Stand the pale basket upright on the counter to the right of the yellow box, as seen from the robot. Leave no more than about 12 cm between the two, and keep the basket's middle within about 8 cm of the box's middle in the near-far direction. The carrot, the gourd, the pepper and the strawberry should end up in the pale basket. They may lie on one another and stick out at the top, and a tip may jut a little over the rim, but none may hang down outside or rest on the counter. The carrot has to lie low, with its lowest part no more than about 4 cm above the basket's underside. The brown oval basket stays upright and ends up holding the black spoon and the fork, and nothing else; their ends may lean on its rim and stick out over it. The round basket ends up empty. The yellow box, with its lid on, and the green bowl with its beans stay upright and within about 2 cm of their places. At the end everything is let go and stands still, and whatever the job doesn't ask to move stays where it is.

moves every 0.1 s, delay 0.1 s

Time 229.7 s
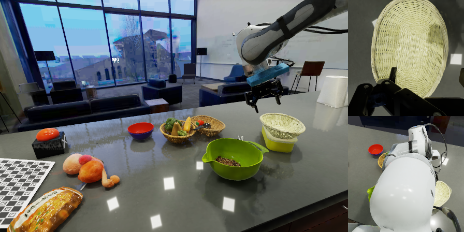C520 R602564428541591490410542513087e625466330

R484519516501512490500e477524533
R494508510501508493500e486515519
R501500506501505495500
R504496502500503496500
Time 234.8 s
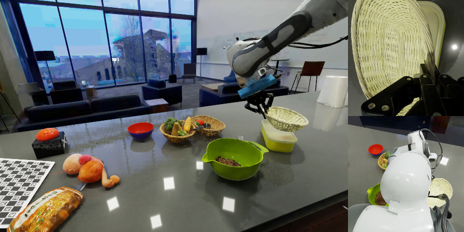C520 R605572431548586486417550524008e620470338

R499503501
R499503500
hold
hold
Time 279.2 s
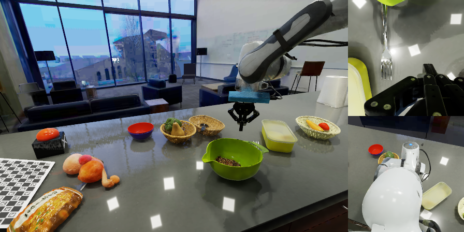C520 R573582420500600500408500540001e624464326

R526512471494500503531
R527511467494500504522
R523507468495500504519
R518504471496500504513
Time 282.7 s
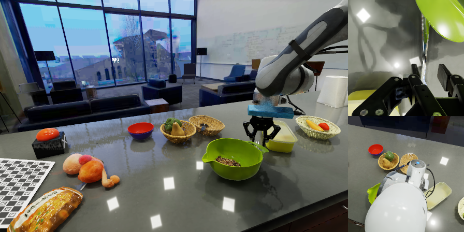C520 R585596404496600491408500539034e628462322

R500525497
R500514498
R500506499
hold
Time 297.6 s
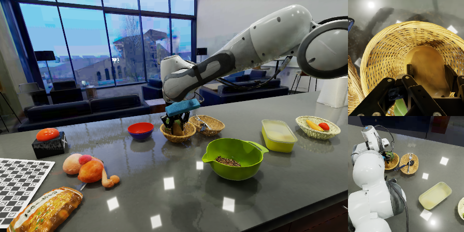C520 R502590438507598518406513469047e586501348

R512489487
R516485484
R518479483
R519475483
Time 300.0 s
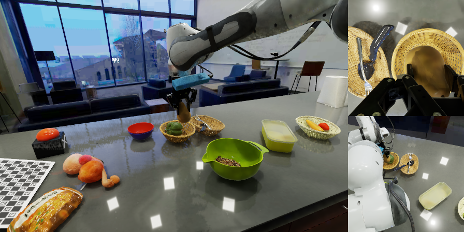C520 R510564432508598517406513468047e594486341

R499500502
R499500502
R499500502
R498500501
R498500501
R502501505e501500501
R513502514501501502490e507496503
R530504528501503505490e517491505
R553506542501505508490e529484507
R577507553502507510490e540477506
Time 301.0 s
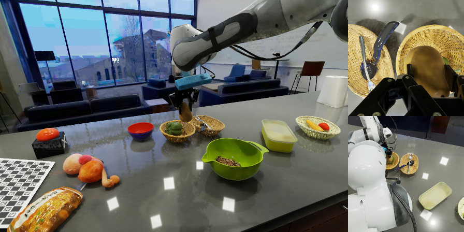C520 R514565437506598517405511470047e597485343

R601507558503509512490e550471503
R621507555505512512490e557466496
R639507548507514513490e561464488
R601504525506510509490e544471485
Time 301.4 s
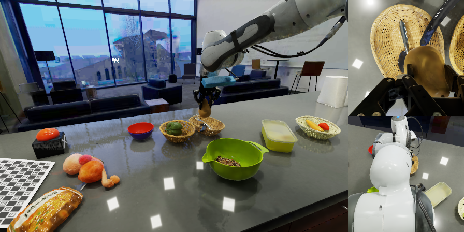C520 R545568458496598520402500480047e609479346

R610504515508512508490e544471478
R622503507510514508490e545470471
R649504501513518507490e549469465
R617501495510513505490e537476470
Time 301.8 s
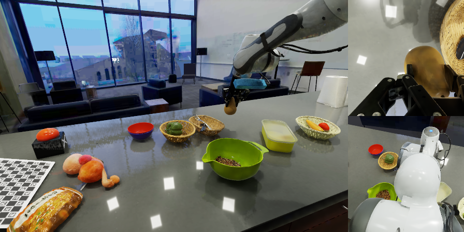C520 R582570468490595529400492495047e624472343

R623500483511515503490e534477464
R622498471513516502490e530478459
R635499460514519500490e528478455
R599498464510514498490e520484464
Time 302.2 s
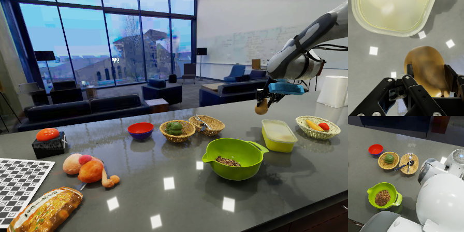C520 R624572466494591542401488512047e635466335

R593497457510514497490e515486463
R582495455510513497490e510488464
R581495452510513496490e508489465
R570495455508512495490e506491469
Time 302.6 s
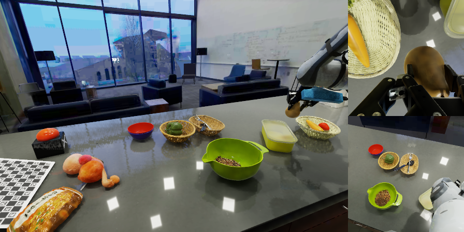C520 R657574454504586550405488528047e641462326

R546493467506508496490e503493476
R520491483504503498490e500496484
R504490495503500499490
R499490502
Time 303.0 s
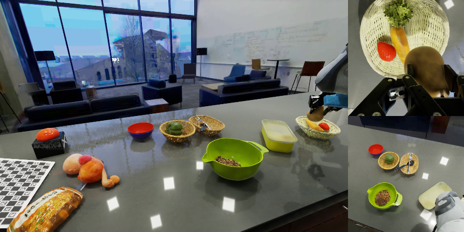C520 R673575442512584553407490536047e643460320

R498491505
R497491506
R497491506
R497492506
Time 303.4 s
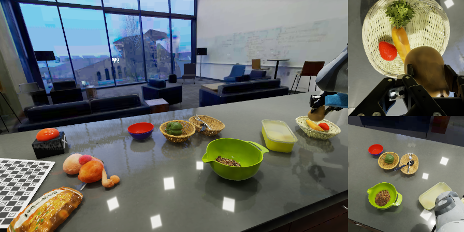C520 R673574442512584554407490536047e642460319

R499495504
R501497503
R502499503
R501500502
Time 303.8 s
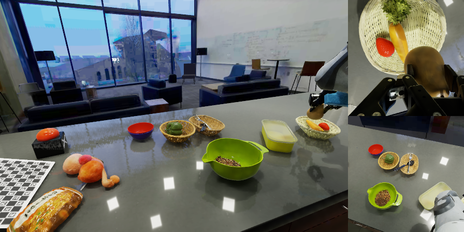C520 R672572443512583555407490535047e642460318

R500500502
R500501502
hold
hold
hold
R500502501
R500502501
R500502501
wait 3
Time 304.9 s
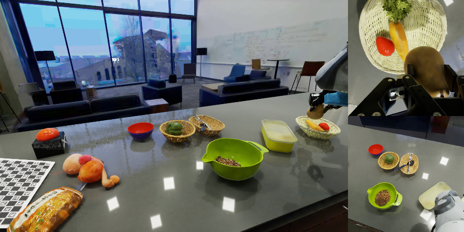C520 R672572443512583555407490535046e642460319

hold
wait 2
R500515500
R500530500
R500529501
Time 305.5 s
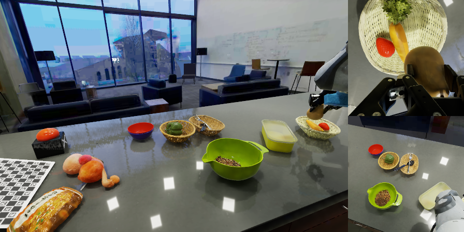C520 R672574443511583555407489535046e642461320

R500536504
R503539505
R506531505
R507524504
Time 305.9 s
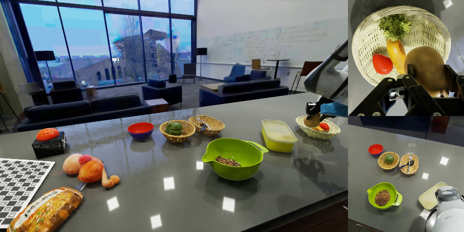C520 R671584443511583554407489535046e643463328

R507516504
R505507504
R503502503
R502500502
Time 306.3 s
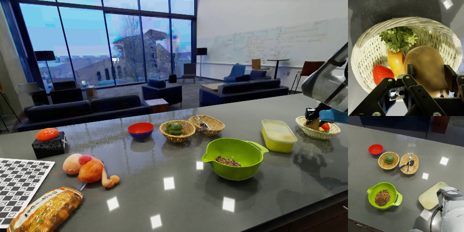C520 R672590444511583554407490535046e648465333

hold
R501498500501501499517
R502498500501501499517
R501498500500501499517
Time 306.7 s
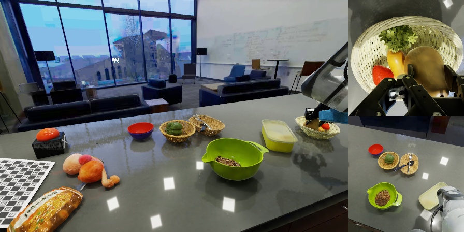C520 R672590444511583555407490535049e649466333

R500498500500500499511
R498490495500500500506e493494488
R498482491
R497467484500500500512
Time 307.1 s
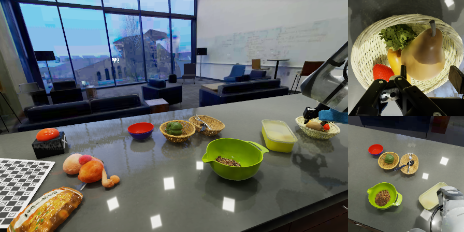C520 R672589444512583555407490535064e648465332

R496454475499500500510
R494446471498501501521
R493442469498501501512
R494459471497502501511
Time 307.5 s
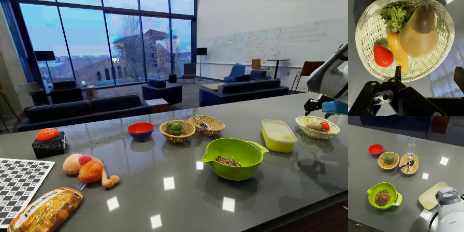C520 R673580444512581557406490534076e645462326

R497476474497502501500
R499492479497502501500
R500501483497502501500
R501503486497502501500
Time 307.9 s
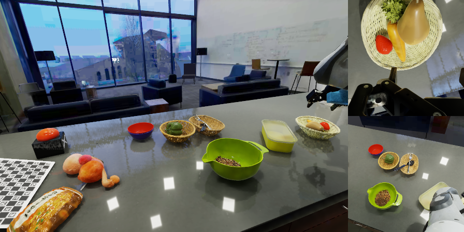C520 R671569440512581557406490534087e638459314

R500502488497502501500
R500499490
R499497493
R499497496
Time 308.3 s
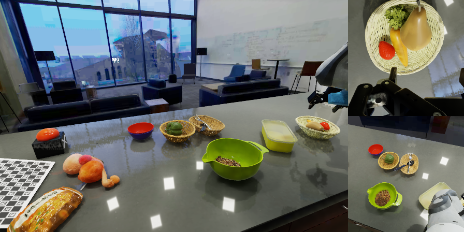C520 R671570438512583555407490535087e638459313

R499498498
hold
hold
R500501502
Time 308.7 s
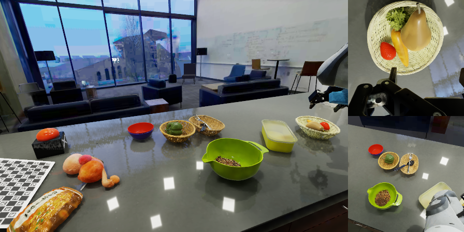C520 R671569437512583555407490536087e637459311

R500501502
R500501502
R500501502
R500501502
R500501502
R500501502
R496501505500498500500e502501504
R485499515499493500500e504501508
R467497529499486500500e506502515
R446495545498478499500e509504524
R426493558497470498500e510507534
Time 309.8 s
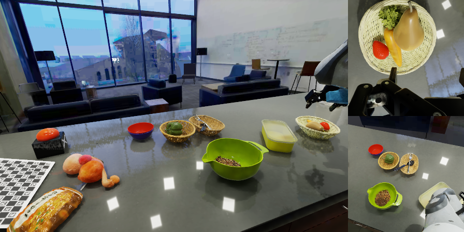C520 R665568440509583554405491529087e637459313

R408494566496463497500e509510544
R392495570496457495500e506515553
R378497570497452494500e500520561
R412501552498464495500e499517549
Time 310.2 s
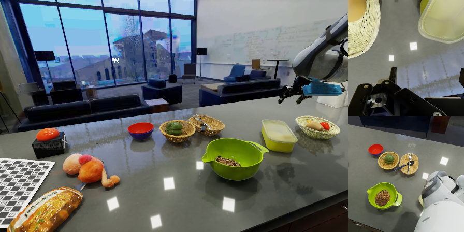C520 R637565456492586551400495494087e638461321

R405505548498462493500e491521553
R393508542498457490500e482526556
R367510538499449488500e470533560
R396509530500461491500e474528548
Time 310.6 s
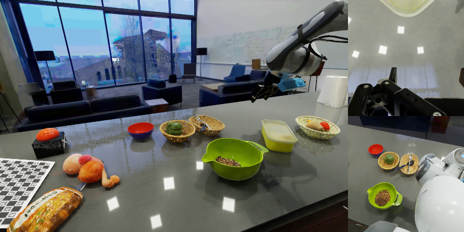C520 R605565467480588542411501454087e635466334

R390513523500459490500e466533547
R386517514501455487500e458538545
R369519504501449484500e446545543
R399517503502462489500e456537533
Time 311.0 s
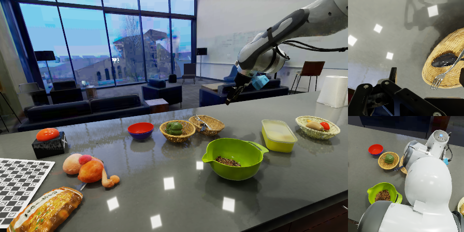C520 R574566470474591532434508425087e628472344

R398520495502462488500e451541528
R401522487503460486500e447544522
R394523478504456485500e442548517
R391523470504457485500e439550511
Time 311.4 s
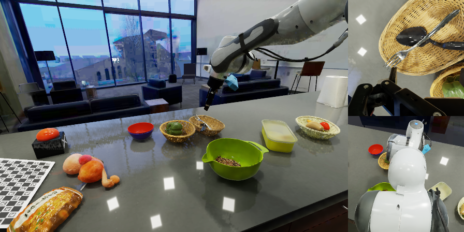C520 R538570464476595521477516404087e612483351

R400523467505460486500e442549505
R418521470505466488500e450545502
R438518477504473490500e461538501
R460514487503481493500e473530502
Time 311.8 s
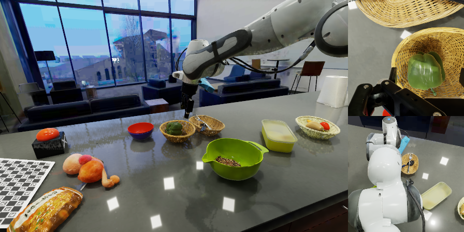C520 R509575452483597517515520403087e597493352

R478510497502487496500e484521503
R489508503501492499500
R494507504500494500500
R495507502500495500500
